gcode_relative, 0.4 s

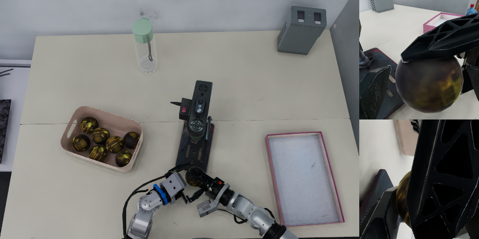R 288 15 94, 56 82 -12, 7 9 99, 57. L 284 6 94, 54 -82 -18, -83 -55 2, 81. Camera 55 58 1079, 39 0 -92, 3 -100 1

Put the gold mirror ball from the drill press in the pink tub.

T1 G91 G1 X-0.3 Y0.2 Z0.3 A-0.1 B-0.1 C0.1 S50.7
T2 G91 G1 X0.4 Y0.5 Z0.4 A0.0 B-0.2 C0.2 S49.4
